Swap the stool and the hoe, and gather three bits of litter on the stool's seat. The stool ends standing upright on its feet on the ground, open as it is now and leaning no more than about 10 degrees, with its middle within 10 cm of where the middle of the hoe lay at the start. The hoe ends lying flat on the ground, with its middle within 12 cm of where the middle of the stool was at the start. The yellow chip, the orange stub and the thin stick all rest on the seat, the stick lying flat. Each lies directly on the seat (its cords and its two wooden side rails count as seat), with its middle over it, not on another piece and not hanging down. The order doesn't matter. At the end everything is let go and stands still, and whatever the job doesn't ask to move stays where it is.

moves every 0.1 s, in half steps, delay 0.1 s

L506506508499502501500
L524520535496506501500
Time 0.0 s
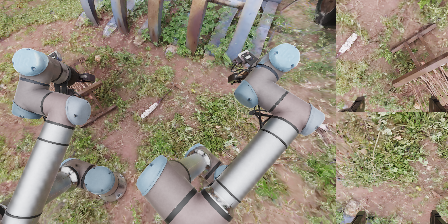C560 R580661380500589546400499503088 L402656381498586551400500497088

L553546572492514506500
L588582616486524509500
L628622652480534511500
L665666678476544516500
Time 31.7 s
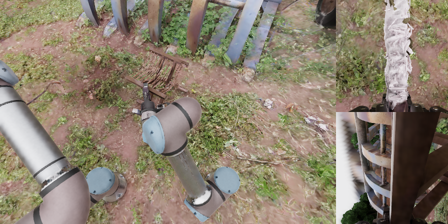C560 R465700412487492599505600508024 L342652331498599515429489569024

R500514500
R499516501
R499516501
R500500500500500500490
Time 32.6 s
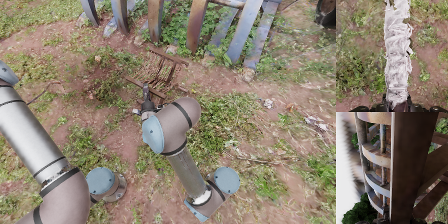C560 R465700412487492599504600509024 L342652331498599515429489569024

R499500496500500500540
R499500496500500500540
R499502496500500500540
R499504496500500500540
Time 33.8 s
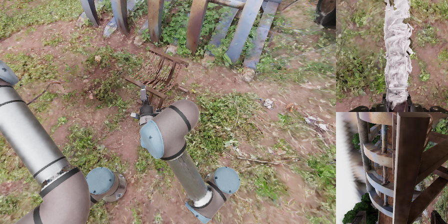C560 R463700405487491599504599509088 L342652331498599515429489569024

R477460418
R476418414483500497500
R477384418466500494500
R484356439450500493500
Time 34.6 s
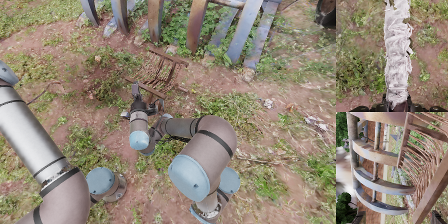C560 R458677392487514598507599487088 L342652331498599515429489569024

R507360490442500493490
R510362490439500493467
R510382490435500492481
R510402490433502490495
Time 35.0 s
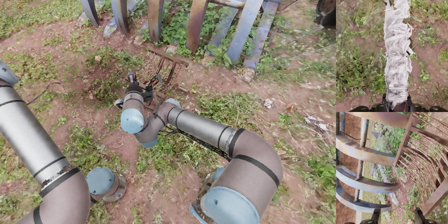C560 R458662391487534593510594467050 L342652331498599515429489569024

R508434491448502493500
R508462491463502494500
R506482494480502497500
R504492496490500499500
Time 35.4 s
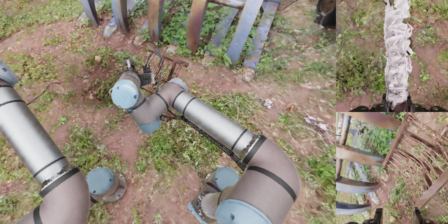C560 R458650391489557581513582444045 L342652331498599515429489569024

hold
hold
hold
hold
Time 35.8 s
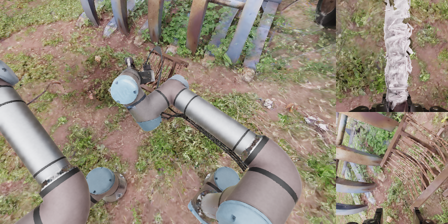C560 R459649390489559580513580442045 L342652331498599515429489569024

R499504501
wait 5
L497506508
L486522534500502500490
L469550571500504500490
L454586618500508500490
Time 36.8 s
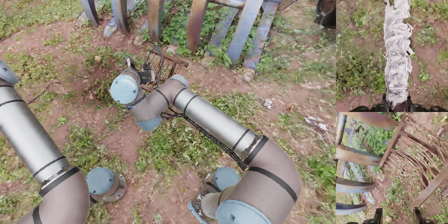C560 R459650390489560580513580442045 L341653333498599515429489570024

L441624661500510500490
L439664701500514500490
L454638666500512500490
L461668684500512500490
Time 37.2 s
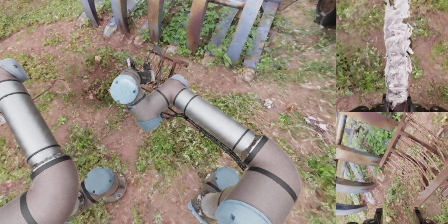C560 R459650390489560580513580442045 L334666350499599515432488572024

L475698698500514500490
L485664660500512500490
L501698675499514499490
L520726681499516499490
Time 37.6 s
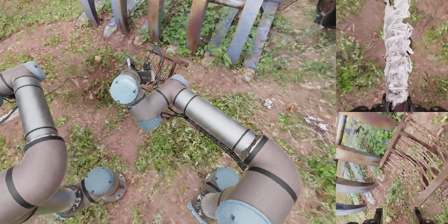C560 R459650390489560580513580442045 L330687372500599515436488576024

L522686643499512499490
L539714648500514500490
L554730641499514501490
L548686607499512501490
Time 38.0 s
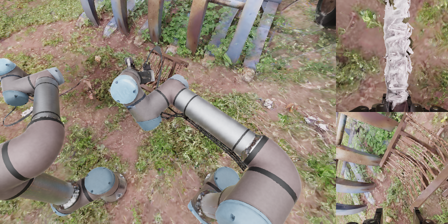C560 R459650390489560580513580442045 L333711392501599515440489580024

L563702604499512501490
L574704590500512500490
L582710582500512500490
L585700568500512500490
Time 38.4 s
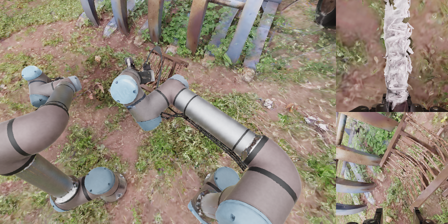C560 R459650390489560580513580442045 L340735405501599514445489583024

L577670551500512500490
L560628534500508500490
L538584518
L523548508
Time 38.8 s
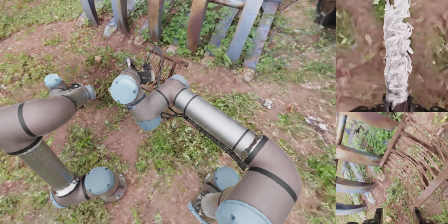C560 R459649390489560580513580442045 L349756412502599514449489585024

L511526503
L507512501
L503506500
L503504500
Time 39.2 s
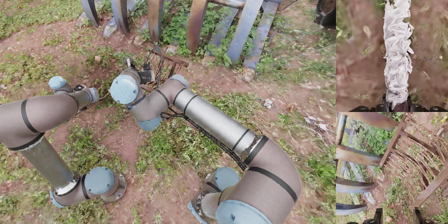C560 R459649390489560580513580442045 L351761413502599514449489585024

hold
L501504499
L501506499
L501508499
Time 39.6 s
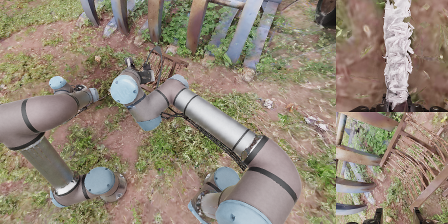C560 R459649390489560580513580442045 L351761413502599514449489585024

L501508499
L500510500
L500510500
L500510500
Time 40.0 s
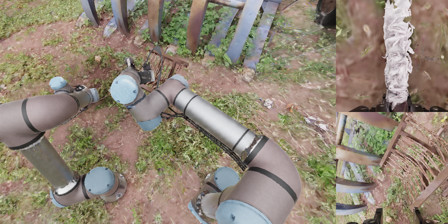C560 R459649390489560580513580442045 L351762413502599514449489585024

L501510499
L501510499
L501510499
L501510499
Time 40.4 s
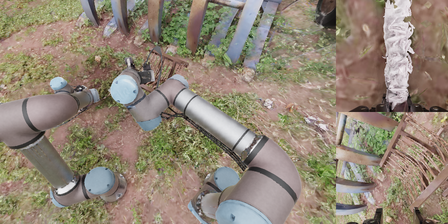C560 R459649390489560580513580442045 L351762413502599515449489585024

L501510499
L501510499
L500512497
L500512497
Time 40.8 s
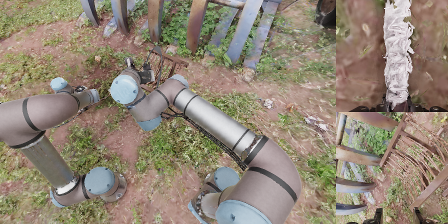C560 R459649390489560580513580442045 L351763413502599515449489585024

L500512497
L500510497
L501510499
L501510499
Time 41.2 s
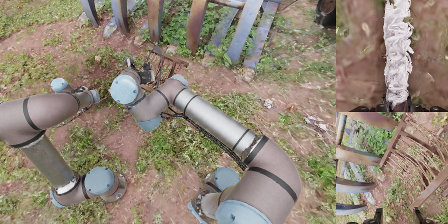C560 R459649390489560580513580442045 L351765413502599515449489585024

L500510500
L500510500
L500510500
L500510497
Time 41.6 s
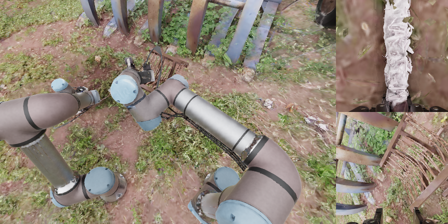C560 R459649390489560580513580442045 L351765413502599514449489585023

L500510497
L500512497
L500512497
L501512499
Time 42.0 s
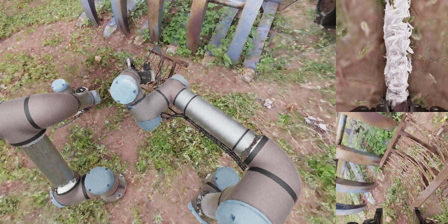C560 R459649390489560580513580442045 L351766413502599515449489585023

L501510499
L501510499
L500510497
L500500500
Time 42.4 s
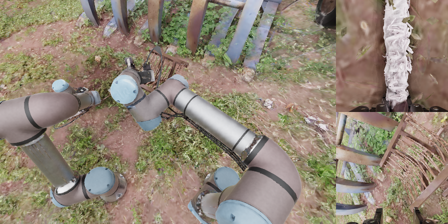C560 R459649390489560580513580442045 L351767413502599515449488585023

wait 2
L501496499
L501496499
L500496500500500500514
L500494500500500500513
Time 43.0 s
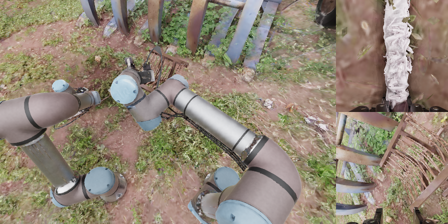C560 R459649390489560580513580442045 L351767413502599514449489585024

L499494501500500500513
L499492501500500500513
L499492501500500500513
L500494500
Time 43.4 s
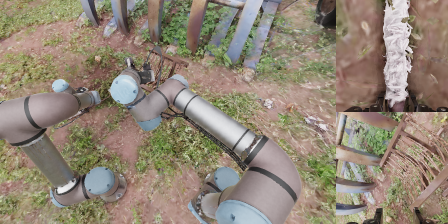C560 R459649390489560580513580442045 L351767413502599514449489585037

L500472500
L500450500
L501408496500500500508
L503374492500500500507
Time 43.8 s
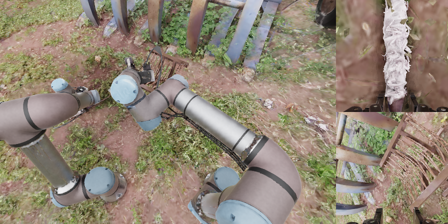C560 R459649390489560580513580442045 L351764413502599514449489585037

L506346483500500500524
L507328476500500500524
L508320469500500500537
L507360473500500500533
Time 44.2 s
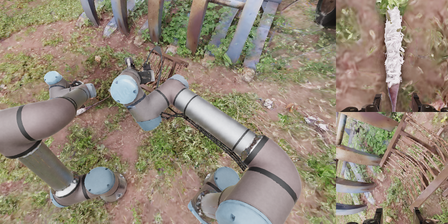C560 R459649390489560580513580442045 L351747411502599514449489585048

L507358470500500500526
L508370472500500500527
L508370472500500500521
L506400477500500500511
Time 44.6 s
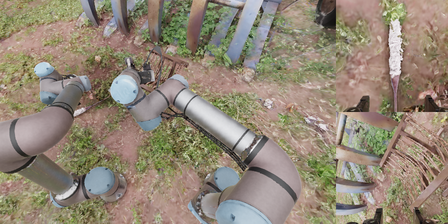C560 R459649390489560580513580442045 L352732409502599514449489585077

L504432484500500500511
L501460490500500500507
L501480496
L500490497
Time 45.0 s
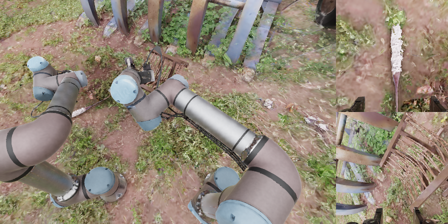C560 R459649390489560580513580442045 L353721406502599514449489585088

L499494499
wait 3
R503502506499502501500
R507508521493508504500
R519518547487518510500
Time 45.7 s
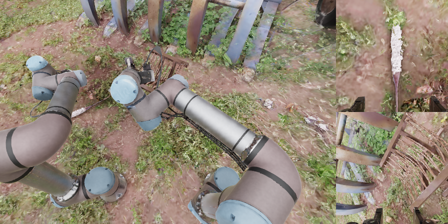C560 R459650390489560580513580442045 L353719406502599514449489585088

R531528576482530516500
R550542606475542523500
R570554634468556530500
R592566657463568537500
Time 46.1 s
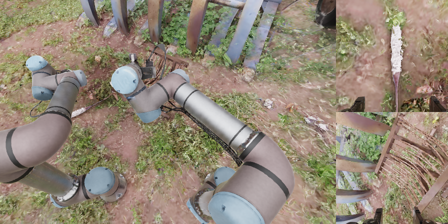C560 R462653398494565576502576435045 L353719406502599514449489585088

R618578674458582543500
R645586683455594548500
R672594685452606551500
R641574639463584540500
